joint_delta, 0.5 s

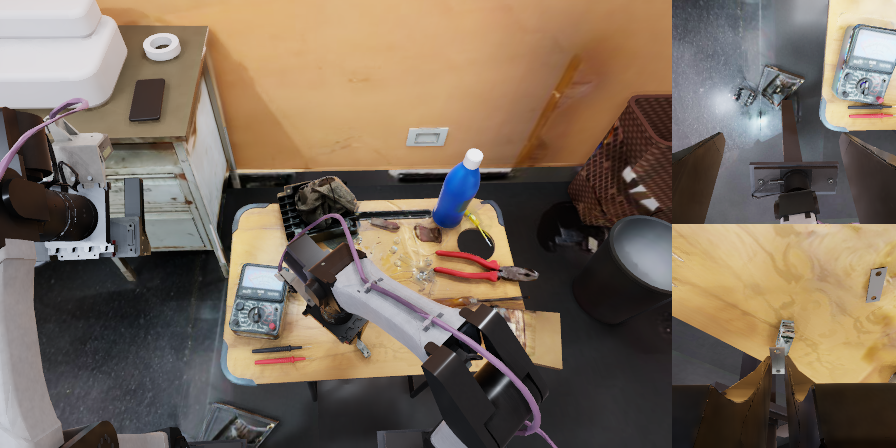R joints 39 97 64 -58 1 -8, 200 -77 54, 0 -2 -100, 73 -69 1, 9. L joints 10 87 111 -88 6 9, 278 267 304, 46 -3 -89, -1 -100 3, 87. Camera -7 -30 847, 49 -3 -87, -5 -100 1

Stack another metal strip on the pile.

R465456459511497580491
